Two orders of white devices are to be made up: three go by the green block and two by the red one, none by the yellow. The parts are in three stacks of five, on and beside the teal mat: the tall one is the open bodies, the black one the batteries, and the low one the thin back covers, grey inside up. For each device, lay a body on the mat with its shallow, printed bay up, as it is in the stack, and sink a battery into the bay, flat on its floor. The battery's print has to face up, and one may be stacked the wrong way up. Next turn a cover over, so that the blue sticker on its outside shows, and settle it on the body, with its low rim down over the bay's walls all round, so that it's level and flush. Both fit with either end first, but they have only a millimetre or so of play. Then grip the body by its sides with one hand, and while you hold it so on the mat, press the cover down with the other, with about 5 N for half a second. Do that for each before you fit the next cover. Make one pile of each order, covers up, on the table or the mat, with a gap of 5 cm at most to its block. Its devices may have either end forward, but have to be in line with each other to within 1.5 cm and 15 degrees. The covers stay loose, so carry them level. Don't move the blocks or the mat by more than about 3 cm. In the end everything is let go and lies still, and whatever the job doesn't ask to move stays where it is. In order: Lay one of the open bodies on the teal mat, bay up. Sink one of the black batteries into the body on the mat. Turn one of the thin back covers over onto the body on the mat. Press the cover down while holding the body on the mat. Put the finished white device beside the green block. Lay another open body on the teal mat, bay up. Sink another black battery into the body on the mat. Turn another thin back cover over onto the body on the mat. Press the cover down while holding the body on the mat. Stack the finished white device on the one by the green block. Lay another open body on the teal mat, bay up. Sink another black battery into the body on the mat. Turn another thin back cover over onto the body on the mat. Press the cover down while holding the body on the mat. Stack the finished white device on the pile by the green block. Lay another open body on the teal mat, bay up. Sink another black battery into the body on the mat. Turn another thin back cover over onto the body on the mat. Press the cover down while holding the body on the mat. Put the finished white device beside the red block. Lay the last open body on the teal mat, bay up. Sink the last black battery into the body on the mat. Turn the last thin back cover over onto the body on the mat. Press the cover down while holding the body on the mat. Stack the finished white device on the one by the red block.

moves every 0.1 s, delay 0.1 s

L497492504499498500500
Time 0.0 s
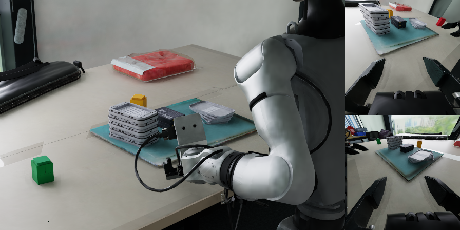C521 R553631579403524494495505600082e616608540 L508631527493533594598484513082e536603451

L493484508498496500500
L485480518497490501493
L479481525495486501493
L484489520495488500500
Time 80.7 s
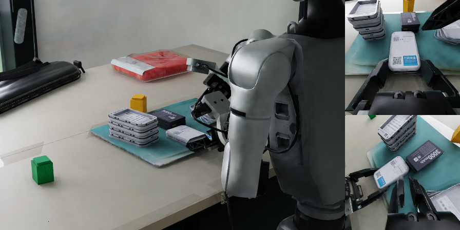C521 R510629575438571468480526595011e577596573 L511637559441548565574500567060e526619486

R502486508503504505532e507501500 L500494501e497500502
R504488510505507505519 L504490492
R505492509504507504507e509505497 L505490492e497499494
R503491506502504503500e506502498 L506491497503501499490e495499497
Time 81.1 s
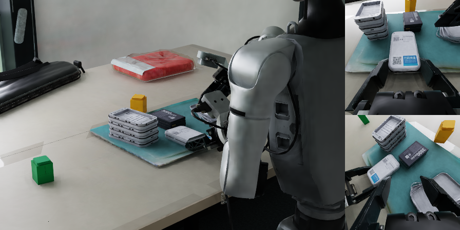C521 R514627580431570479490519598063e583597573 L511636556440549563574503568060e525619485

R498491503501501503500e501499501 L503494503e491499503
R499493502e500499501 L502494503503500499490e491499504
R505491509504507504500 L506491492503500498490
R505492509504507504500e508504497 L506492492502500498490e498499494
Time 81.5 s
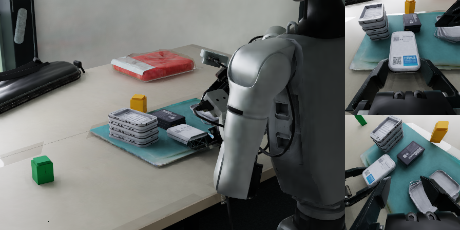C521 R514626581430569483493518598063e584599572 L512634555440549564574502567060e522618484

R503494506503504503500e505503498 L504493495e495499497
R505493509505507504500 L497492488
R505495508504507503500e506506495 L496494488e491497490
R503495505503505502500e504503497 L498494494e492497495
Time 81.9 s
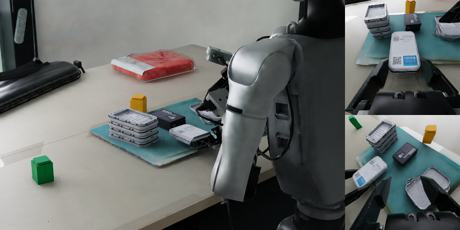C521 R517625583427568491501514599063e587600571 L513633551441549564574502567060e521618482

R499495502e500500500 L501495502503499499490e492498504
R499496500 L500497501
R499496500
R499497499
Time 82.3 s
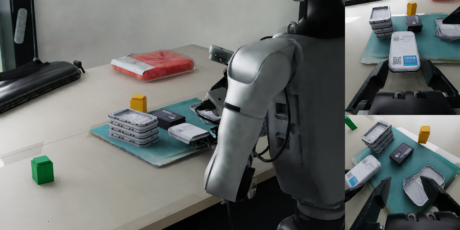C521 R517625584426567495504511599063e587601570 L512632550441548565574501567060e518617480

R499497500
R499498500
hold
hold
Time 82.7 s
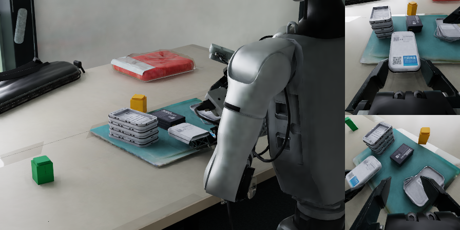C521 R517624584426567495504511599063e587601570 L512632550441548565574500567060e518617480

hold
hold
R503499503501503501500 L495499494500503500490
R506498507503506502500 L489497489500507500490
R510499510505510503500 L480494480501508499490
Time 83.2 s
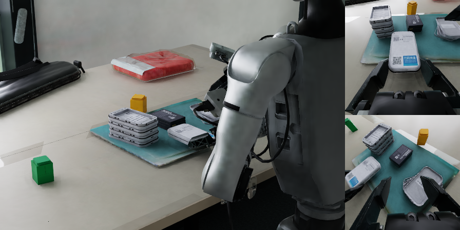C521 R517623585425566497506510599063e588602570 L511632549442549566575501566060e516615478

R512499512506513504500 L476492477502508498490
R509498510505510503500 L482492483503505498490
R507497509504508502500 L481491485504501498490
R507499508504508501500 L477492482504498499490
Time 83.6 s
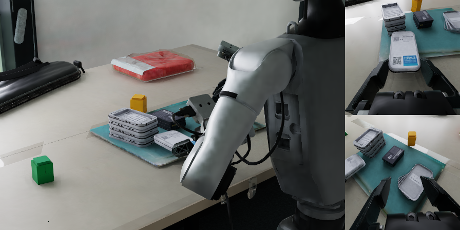C521 R520623588423562510517505598063e590605566 L504632540449550570581501559060e509607466

R507501505503506501500 L476494482502496501490
R505502503502503500500 L475492484504495500490
R503502502 L471493481503493500490
R502502501 L472494482502493501490
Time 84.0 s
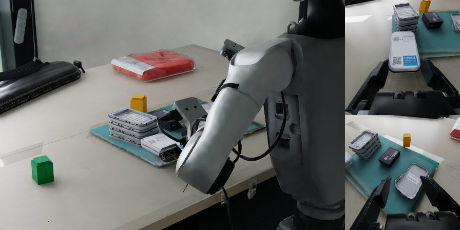C521 R521622590422561516523503597063e591606565 L497631533446550568578500562060e507600459

R502502501 L468494488503492501490
R502502501 L463496488502491501490
R502502500 L467498489501491502490
L465498491501490502490
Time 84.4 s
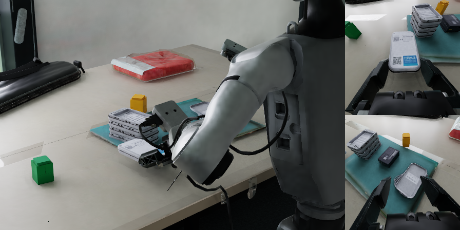C521 R522622590423561517523503597063e591606565 L487631528441550563572499569060e506594455

L460499493501489502490
L464499493501490501490
L463501493501490501490
L462502493501490502490
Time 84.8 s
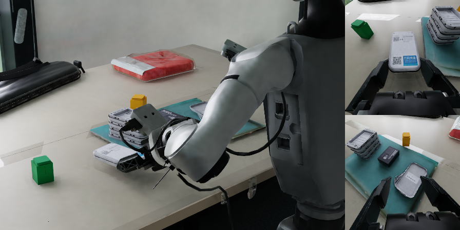C521 R522622590423561517523502597063e592606565 L476632525434550556564499577060e505594455

Re503496503 L467501494500491502490
Re503496503 L478506494500494502490
R498501497 L486510496500496502490
R498501498 L490508497500498502490
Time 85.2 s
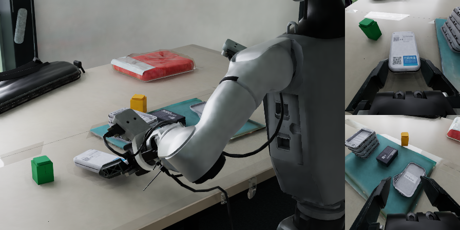C521 R522622591423562518524501597063e592605566 L468635524430551550558498582060e504595457

L492503499
L494500499
L495500498
L496501498
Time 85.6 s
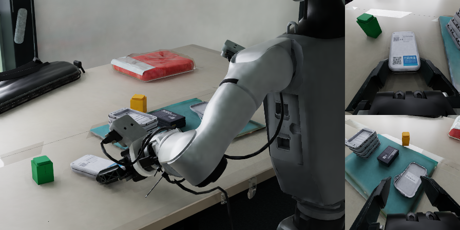C521 R522623590423562517524502597063e592605565 L466637524429550550557498582060e505597458

L496502498
L496502498
L497501497
L497501497499499501514
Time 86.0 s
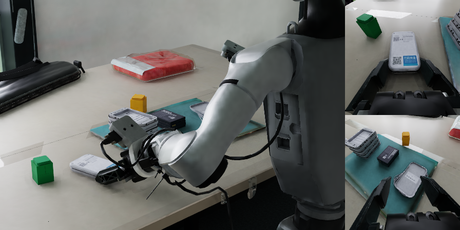C521 R522623590423562517524502597063e592605566 L466638524429549550557498582060e505597458

L497501497499499501514
L497501496499499501510
L497501496
L498501497
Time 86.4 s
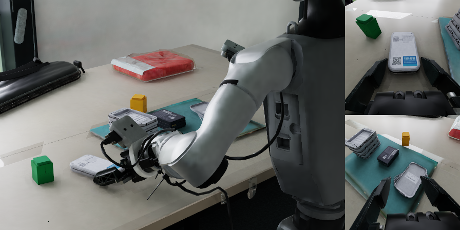C521 R522623590423561518524502597063e592605566 L466638524429548551557498582072e505598458

L499501498
hold
L499497499
L500494499
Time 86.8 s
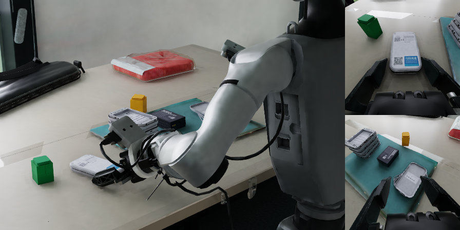C521 R522623590423561518524502597063e592605566 L466638524428548550557499582072e505597458

L501490500
L502487502
L501485503
L501486503
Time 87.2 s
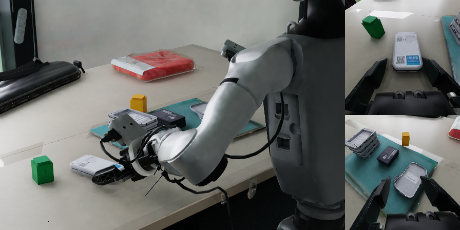C521 R522623590423561518524502597063e592605566 L466636522428550548556501583072e505596457

L501486503
L501486503
L501489504
L500492504
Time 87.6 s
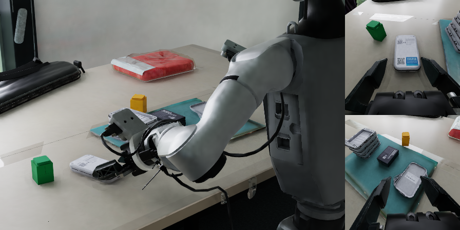C521 R522623590423561518524502597063e592605566 L466633522428550548556501583072e504594456

L500494504
L500494504
L500494504
L499495504
L499496503
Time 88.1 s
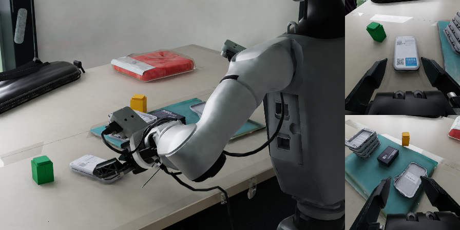C521 R522623590423561518524502597063e592605566 L466633522428550549556500583072e504594456

L499497502
L500498501
hold
hold
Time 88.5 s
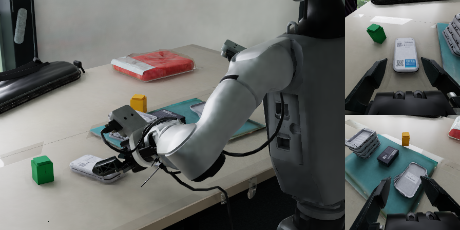C521 R522623590423561518524502597063e592605566 L466632523428549549556500583072e504593456

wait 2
L500488500
L500475500
L504465513499501499500
L508462525
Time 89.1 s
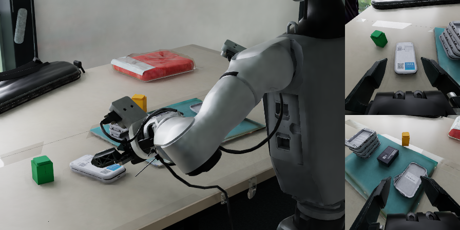C521 R522623590423561518524502597063e592605566 L466626523428548550557500582072e502591457

L511475534498502497500
L513493534496502496500
L514506534494502495500
L509511520493501496500
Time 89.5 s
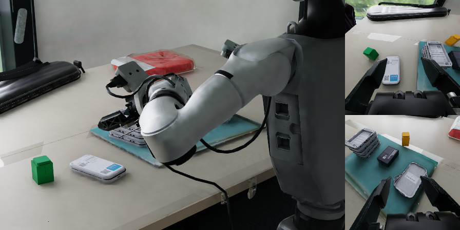C521 R522623590423561518524502597063e592605566 L469614537429547553559497581072e495592466

L508510521494501496500
L509507527495501497500
L511504537496502497500
L507506524495501498500
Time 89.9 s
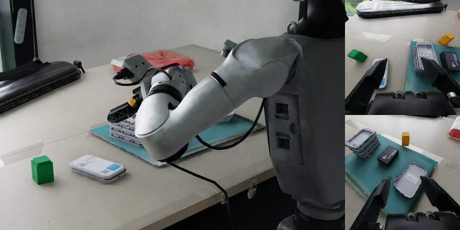C521 R522623590423561518524502597063e592605566 L472615548432551553560497580072e492596478

L506507520495501498500
L506505520496501499500
L507502523497502499500
L505502519497501499500
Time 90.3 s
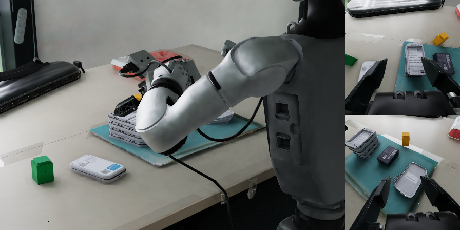C521 R522623590423561518524502597063e592605566 L475616556434555552562499579072e492598489

L504502516
L503502512
L503503509
L503503509
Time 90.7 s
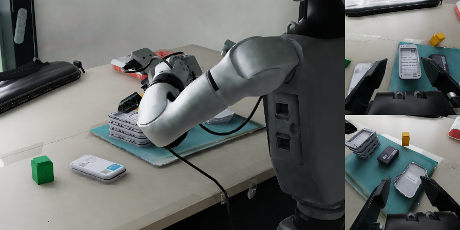C521 R522623590423561518524502597063e592605566 L476617561436557551562499579072e492598495

L503502510
L501501510500501501500
L502501510
L502500509
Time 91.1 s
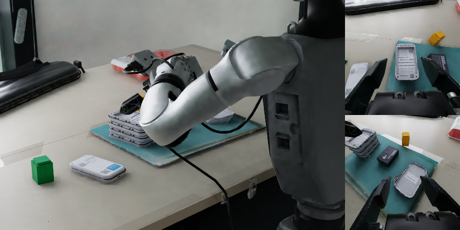C521 R522623590423561518524502597063e592605566 L477619563436558551562500579072e493598497

L501499506
L500498504
L501497504
L501497504
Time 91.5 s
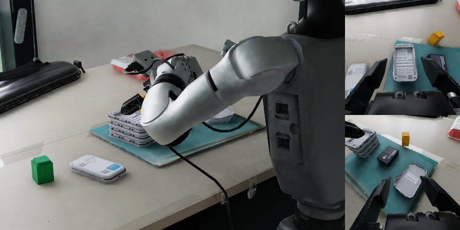C521 R522623590423561518524502597063e592605566 L477619564436558551562500578072e493599498

L501497504
L501498502
hold
hold
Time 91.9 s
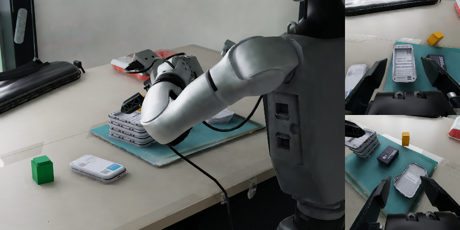C521 R522623590423561518524502597063e592605566 L477619565436557551562500578072e493598498

L497507503
L494514505500501500500
L494513503
L496514500
L499514500
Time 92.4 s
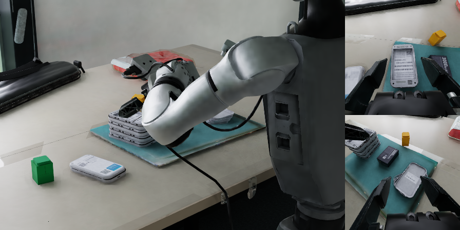C521 R522623590423561518524502597063e592605566 L476622566436557552563500578072e494599498

L499514499
L499510499
L499507499
L500504499
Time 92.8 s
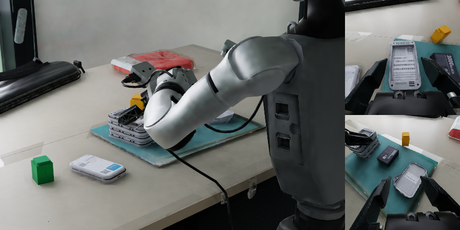C521 R522623590423561518524502597063e592605566 L475625566436557552563500578072e495600498

L500503499
L500502499499500500476
L500502499499500500476
L501502499500500500487
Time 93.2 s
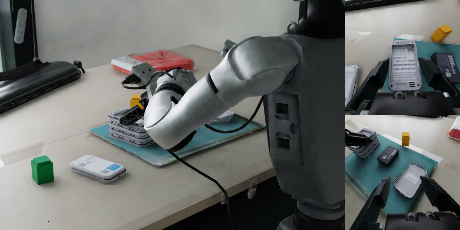C521 R522623590423561518524502597063e592605566 L475626566436557552563500578061e495601498

L501501499500500500490
L501501499500500500490
L501501499499500499490
L501498500
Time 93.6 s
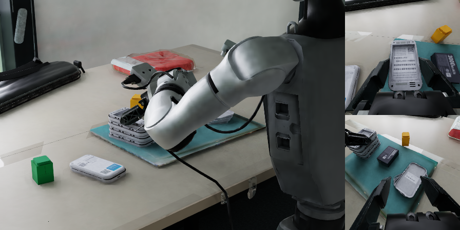C521 R522623590423561518524502597063e592605566 L475626566436557552563500578059e495601498

L501494500
L502490500
L502487500
L500488501
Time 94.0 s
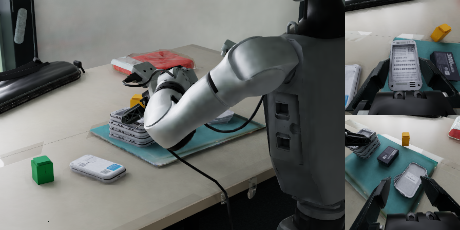C521 R522623590423561518524502597063e592605566 L476625566437558551563501577059e495600498

L499492501
L498494501
L498495501
L498495501
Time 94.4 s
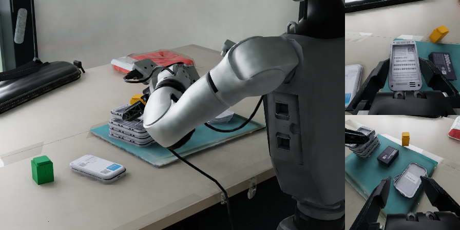C521 R522623590423561518524502597063e592605566 L476624566437558551563501577059e494600498

L498495501
L499496501
L499497500
hold
hold
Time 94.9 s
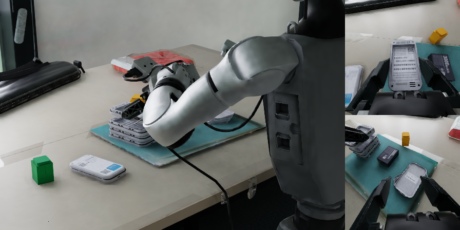C521 R522623590423561518524502597063e592605566 L476623566436557551563500578059e494600498

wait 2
L511497500500502500490
L522494500500504500490
L535497501500506500490
L542502500499507500490
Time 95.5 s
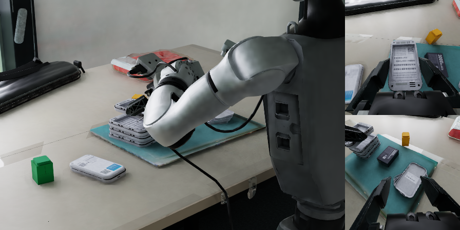C521 R522623590423561518524502597063e592605566 L479621566437557553564500577059e494600499

L536504499499506500490
L535504499499505500490
L538505499499505500490
L535504499499505500490
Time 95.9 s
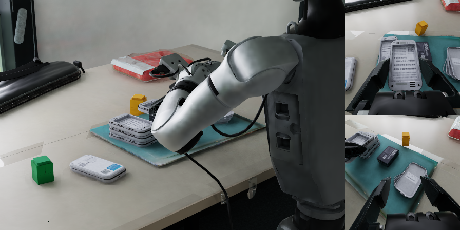C521 R522623590423561518524502597063e592605566 L493621566441558557570500572059e499604500

L535505498500505501490
L538507498500506501490
L533505499500505501490
L514513500500502504490
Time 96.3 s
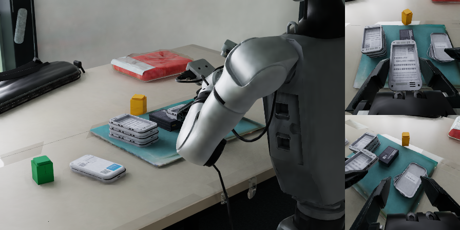C521 R522623590423561518524502597063e592605566 L508624566448560561575497566059e509611502

L504527501499501505490
L508527502499502502490e515508489
L506523503e513506492
L504520504
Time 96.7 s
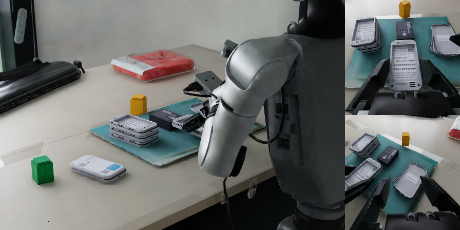C521 R522623590423561518524502597063e592605566 L510631566446558561575500566059e517616499

L501517503
L505514501
L507508500
L507505500
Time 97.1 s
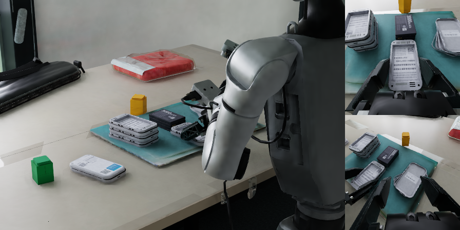C521 R522623590423561518524502597063e592605566 L509635567445558561575501566059e518616498

L507503500500502500516
L507503500500502500516
L507503499499502500511
L507503499
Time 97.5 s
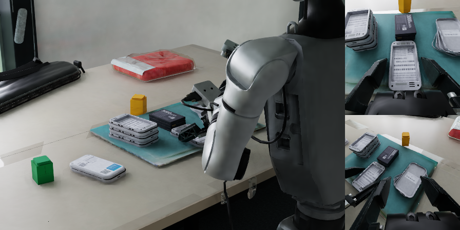C521 R522623590423561518524502597063e592605566 L509636567445557561575501566073e518616498

L506502499
L504502500
L503501500
L501495500
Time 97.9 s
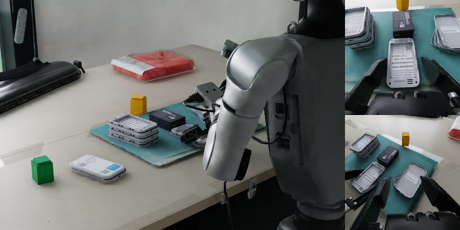C521 R522623590423561518524502597063e592605566 L510636567447558562576501565074e519617497

L500491500
L500482500
L501476501e510500509
L494474494e509501505
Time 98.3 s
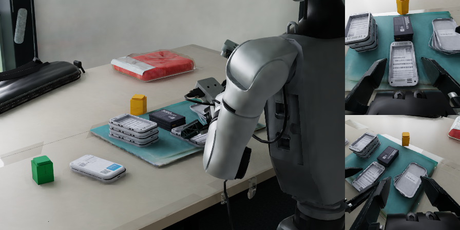C521 R522623590423561518524502597063e592605566 L510633567446557561576502565074e519616498

L485475486
R496500499500502500500 L475484477501500501500
R492500498500505500500 L473492474
R490501497499506500500 L472497473e492502475
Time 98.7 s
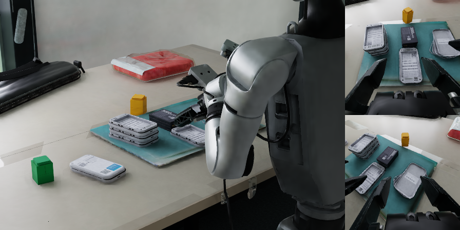C521 R521623590423561519525502597063e591606565 L505626562445557561575502566074e520617498

R487501496500508500500e483507496 L474496475e493501475
R484501496500510500500e479508494 L471497473502501500500
R481503493500510500500 L470497473
R478505491499512499500 L471500474503501500500
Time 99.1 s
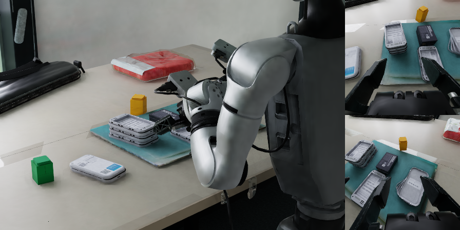C521 R515622589425560528536502593063e584609563 L495626552445557562576502565074e516616487

R474504492500514499500 L472502474503500500500
R478504494501512498500 L475501479503499500500
R479505496502514498500 L478498484503499501500
R477504494502514498500 L482499488503499501500
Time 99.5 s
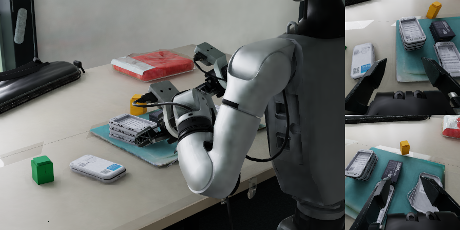C521 R507623586428560536548504588063e573612557 L487628543447557563577501564074e512614476

R476501493501512500500 L484500489
R480501495502510499500 L489499493
R482501494502508500500 L492498496
R484500493502507500500 L494498498
